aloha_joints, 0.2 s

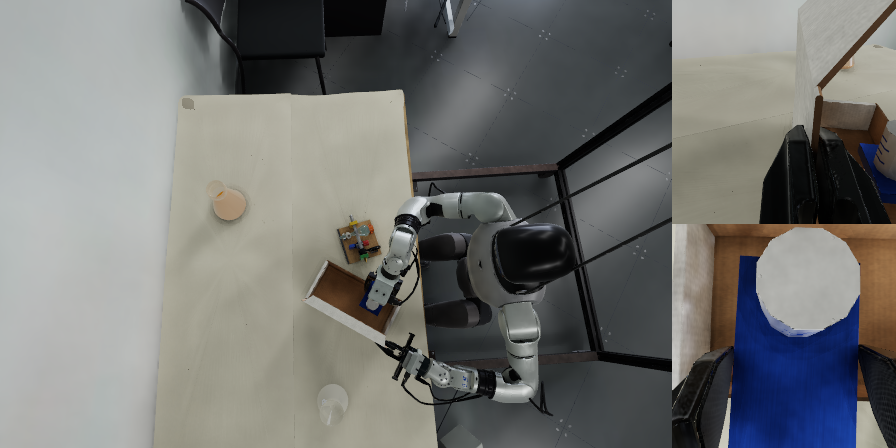R joints -69 -23 33 -3 69 91 -12, 295 34 88, 30 48 -83, 84 -54 -1, 60. L joints 5 55 -1 -21 -56 -2 -11, 311 160 144, 83 -56 -1, -56 -82 6, 2. Camera 417 89 1143, -2 -25 -97, -100 10 0
[0.093, 0.966, -0.023, -0.362, -0.986, -0.034, -0.200, 0.03, -1.200, -0.403, 0.570, -0.054, 1.211, 1.583, -0.202, 0.72]

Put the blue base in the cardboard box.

[0.093, 0.966, -0.023, -0.362, -0.986, -0.034, -0.200, 0.00, -1.243, -0.384, 0.664, 0.004, 1.292, 1.496, -0.274, 0.53]
